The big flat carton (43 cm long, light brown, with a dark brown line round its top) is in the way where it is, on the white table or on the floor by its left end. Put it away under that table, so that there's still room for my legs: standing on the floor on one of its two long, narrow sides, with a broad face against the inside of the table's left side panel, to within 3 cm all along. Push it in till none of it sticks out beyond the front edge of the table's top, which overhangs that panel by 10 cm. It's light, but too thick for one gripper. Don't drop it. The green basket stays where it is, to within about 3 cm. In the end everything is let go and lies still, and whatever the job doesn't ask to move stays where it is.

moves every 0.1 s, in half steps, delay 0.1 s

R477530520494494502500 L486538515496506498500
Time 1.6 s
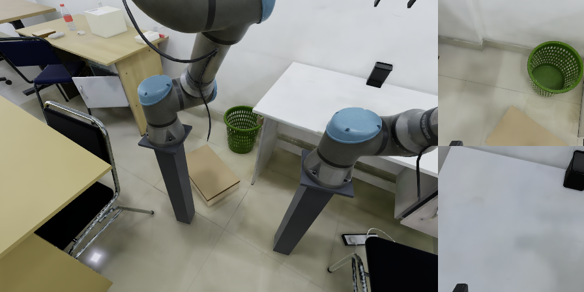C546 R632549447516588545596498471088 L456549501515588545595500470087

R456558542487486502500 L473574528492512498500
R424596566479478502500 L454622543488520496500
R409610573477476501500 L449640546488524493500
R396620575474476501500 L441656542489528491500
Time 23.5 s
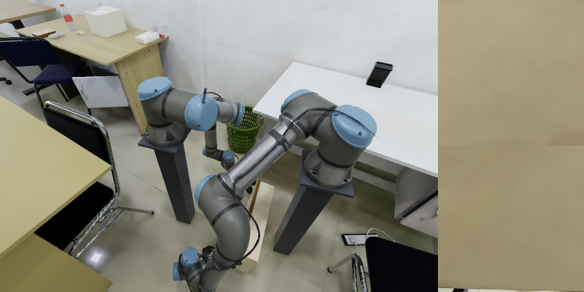C546 R523796328595525519527404493088 L560796428565508424491600504087

R509506503 L499504491
R509506503 L499504491
R508506502501500497500 L499504491
R507506503 L500504490500502500500
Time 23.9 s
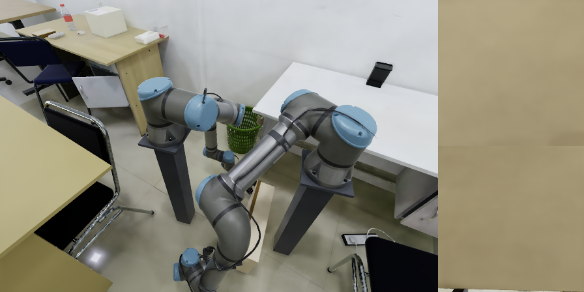C546 R524797328595525519527404493088 L561797428565508424491600504087

R507506503 L500504490
R508506504 L500504490
R508504504 L500506490
R508504504 L500506490
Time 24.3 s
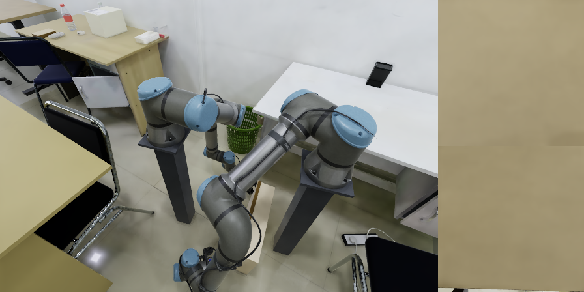C546 R524798327595524518526404493088 L561798427565509424492600504087

R507506503 L499504491
R508504504 L497502492
R506504506 L497502492
R506502506 L497502492
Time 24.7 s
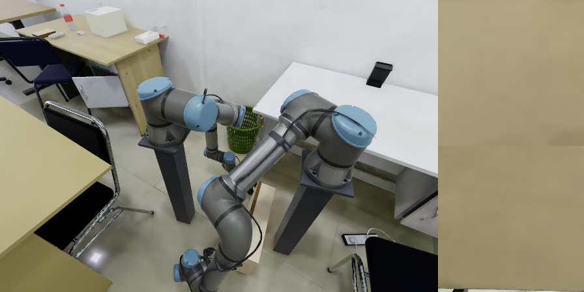C546 R524799327595524518526404493088 L561798427565509424492600504087

R503500505 L497502492
R504500507 L497500492
R503500505 L497500492
R503500505 L497500492
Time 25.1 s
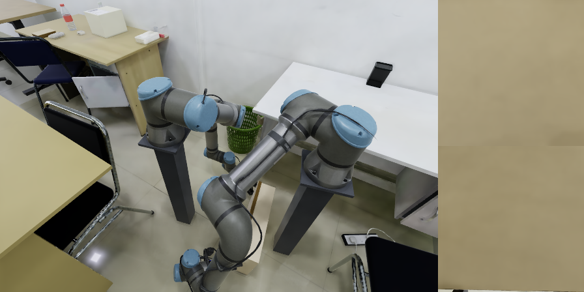C546 R524799327595524518526404493088 L561798427565509424492600504087

R504500507 L496500493
R504500507 L496500493
R504502507 L496500493
R504502507 L496500493
R504500507 L496500493
R504500507 L497500495
R504500507 L498500494
R504502507 L497500492
R506502506 L498500494
R506502506 L497500495
R506500506 L497500495
R506500506 L497500495
R504502502 L496502498
R502504499 L498504501
R497502488 L495504511
R495498479 L493502519
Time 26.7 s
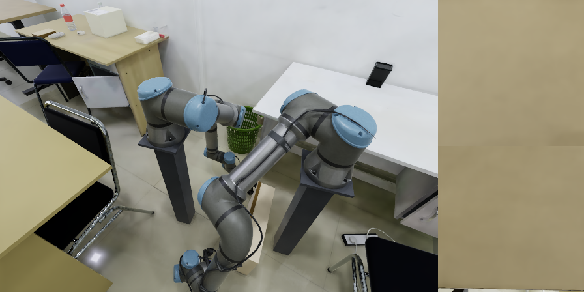C546 R524799326595524519526404493088 L561799427564508424491600504087

R493490464509496503500 L484496533
R491484458516492506500 L476492540
R493492457532482519460 L465490552
R497506463545474530460 L460490558
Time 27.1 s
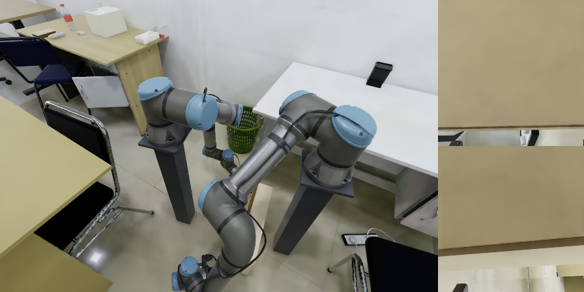C546 R523797320594525524529405487087 L558798432564508424491600503087

R502512477555470538460 L455492562
R501510487555472535469 L453492563
R501504497555474538485 L453492563
R500502500553476539492 L453492563
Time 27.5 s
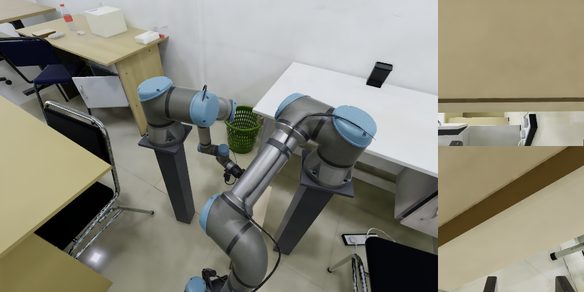C546 R523799316581533549553423465044 L549797443564508424491600503087

R502500506552476542500 L452492561
R498500504551476543500 L450492562
R499500506549474547500 L454492557
R499500506545474549500 L456492553
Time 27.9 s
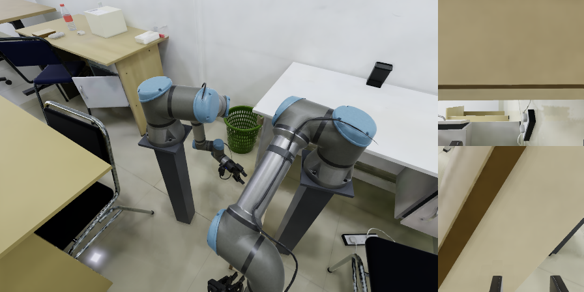C546 R522799316562532572576454454039 L540796453564508424491600503087

R501500504539476546500 L466494542
R501500504535478544500 L470494537
R501500504525482534500 L482496527
R501500504519486528500 L486496519
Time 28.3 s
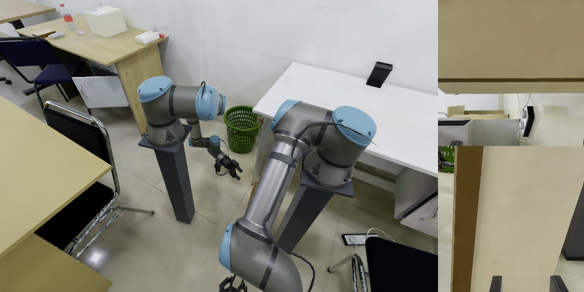C546 R522798317541528587591490460039 L534795460564508424491600503087

R501500504509494513500 L495498513
R502500503504498507500 L497498507
R502500503 L499500506
hold
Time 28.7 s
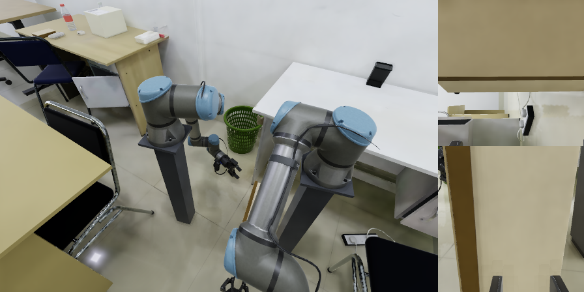C546 R522798317535526590593501464039 L533794462564508424491600503087

hold
hold
hold
R506504534
R512508564502498499500
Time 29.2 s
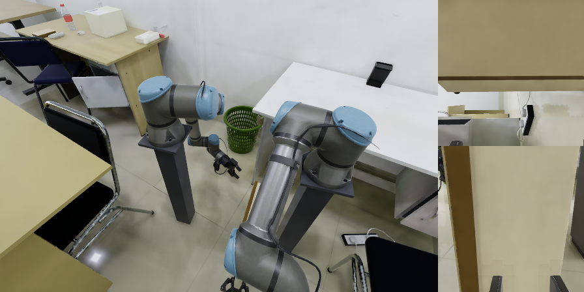C546 R522799318535526590593501464039 L533794462564508424491600504087

R513506569
R510502547
R507498543499502498500
R510498551
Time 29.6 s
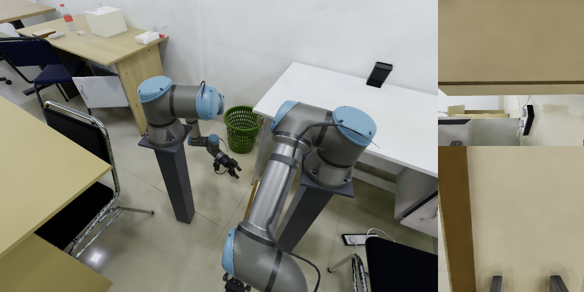C546 R525800329534525591593500464039 L533794462564508424491600504087

R513498566500504500500
R517498575
R518500591498506501500
R522500601
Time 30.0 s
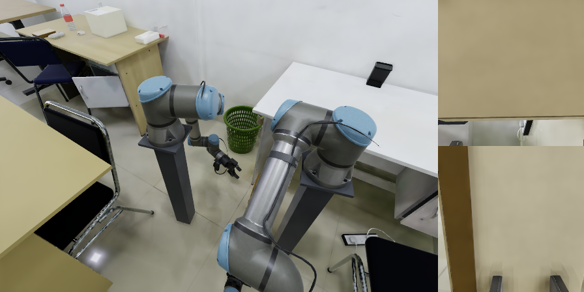C546 R528800342536525590593500462039 L533794462564508424491600504087

R521498592500504500500
R518498577500504500500
R514500560
R516500559
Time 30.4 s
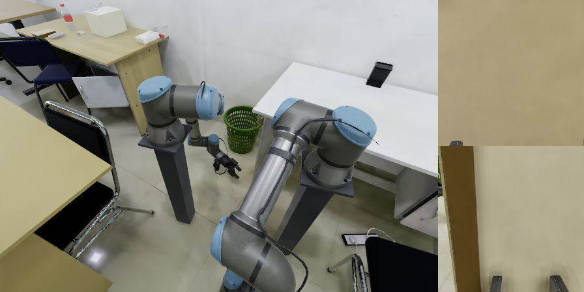C546 R532800358539525589592500460039 L533794462564508424491600504087

R517498561
R519498571500502500500
R524500590
R529500601
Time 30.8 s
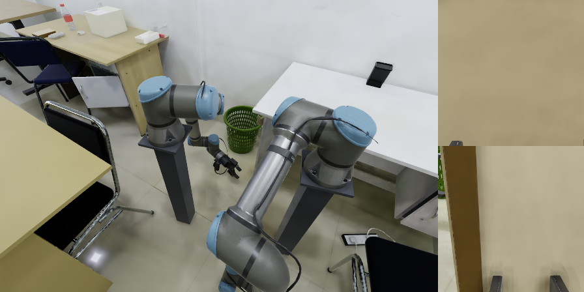C546 R535799370540526588591500459039 L533794462564508424491600504087

R534500607
R533498606
R536500606500502500500
R537498605
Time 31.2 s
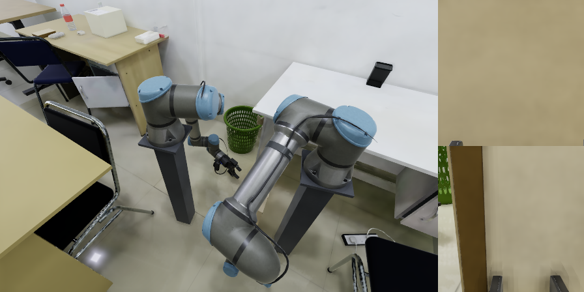C546 R541800390540526588591500458039 L533794462564508424491600504087

R539500604500504500500
R539500604500504500500
R540500606500506500500
R541498603502506499500
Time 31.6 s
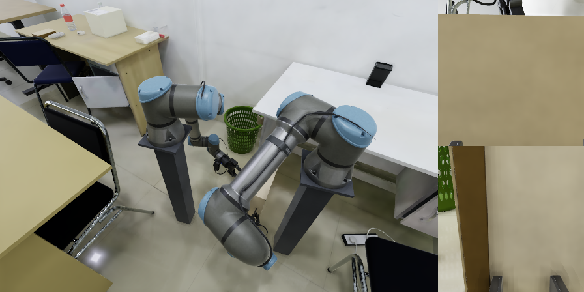C546 R548800409542526587590501456039 L533794462564508424491600504087

R542498602
R542500602499504498500
R545500602499504498500
R545498602500506500500
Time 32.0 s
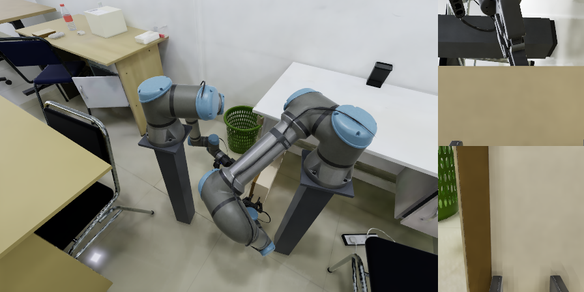C546 R556800428545525586588500453039 L533794462564508424491600504087

R538498585
R531498571
R524500549
R520500540500502500500
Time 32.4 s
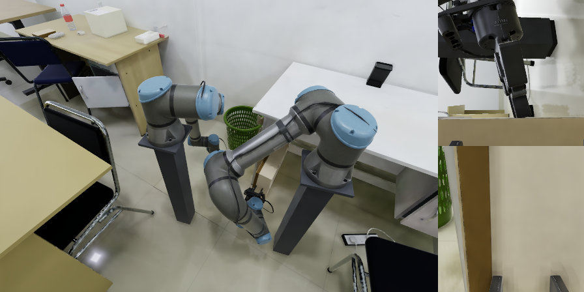C546 R562799443547525585587501452039 L533794462564508424491600504087

R512500521
R506500513
hold
hold
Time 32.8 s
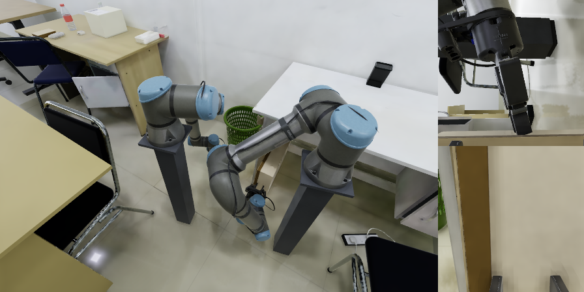C546 R564799447547525584587501451039 L533794462564508424491600504087

hold
hold
R483500475
R468500449
R452500426500500500540
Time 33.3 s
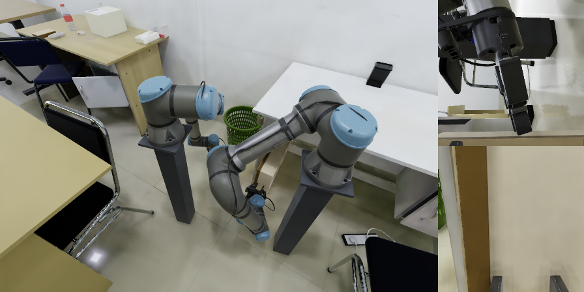C546 R563799445548525584587500451039 L533794462564508424491600504087

R447500422500500500540
R456500435500500500540
R468500452500500500535
R484500477500500500521
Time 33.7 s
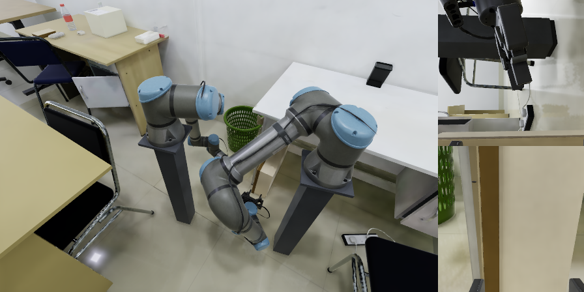C546 R555799432548525584587500451073 L533794462564508424491600504087

R491500490498500501508
R496500498
R496498498
hold
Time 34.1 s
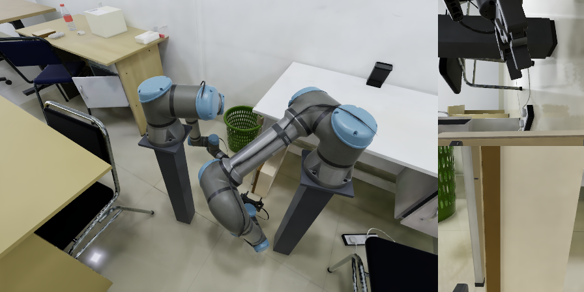C546 R554800430548526584587500451087 L533794462564508424491600504087

hold
hold
hold
hold
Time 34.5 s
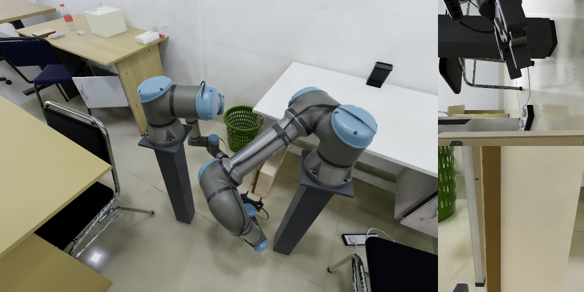C546 R554799430548526584587500451087 L533794462564508424491600504087

hold
hold
hold
hold
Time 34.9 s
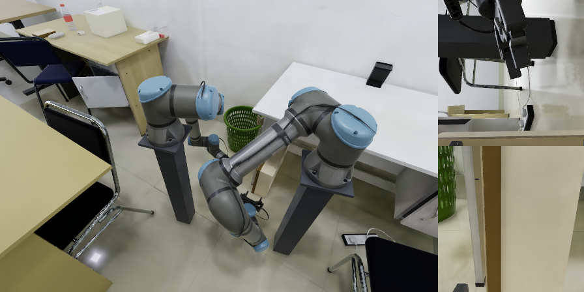C546 R554799430548526584587500451087 L533794462564508424491600504087

hold
hold
hold
hold
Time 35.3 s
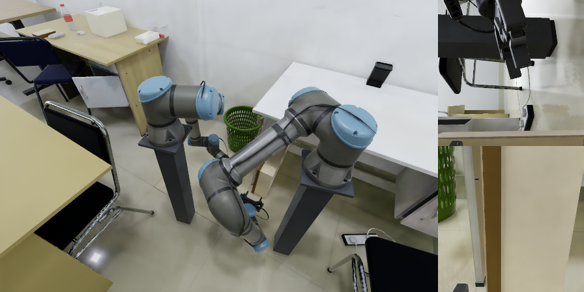C546 R554799430548526584587500451087 L533794462564508424491600504087

done
